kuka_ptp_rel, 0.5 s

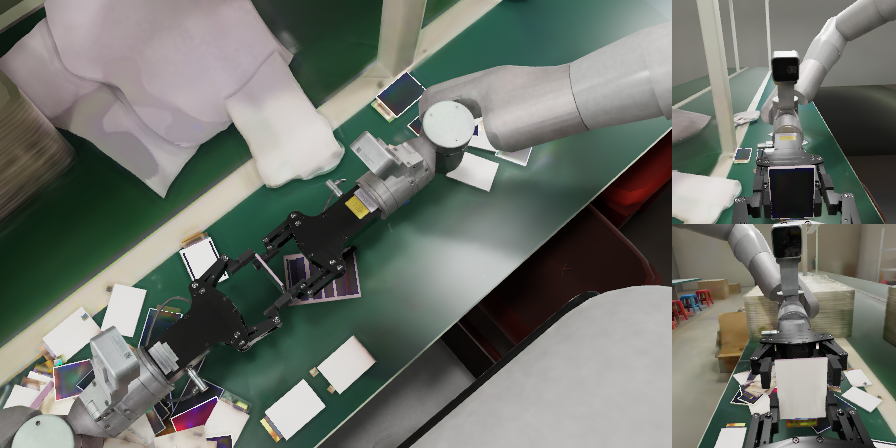R joints 55 52 -101 -93 62 -36 38, 311 -10 144, -1 100 -1, 100 1 0, 43. L joints -72 56 119 -99 -69 -41 -36, 310 13 172, 0 -100 2, -100 0 0, 56. Camera 138 54 844, 24 -20 -95, -65 -76 0

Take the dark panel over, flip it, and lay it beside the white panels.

R: PTP_REL {A1 3.95, A2 5.98, A3 -1.42, A4 -8.19, A5 -6.29, A6 10.58, A7 -4.61}
R: GRIP(37.9)
L: PTP_REL {A1 -1.83, A2 8.03, A3 0.41, A4 0.65, A5 -4.39, A6 -1.06, A7 -11.02}
L: GRIP(56.5)
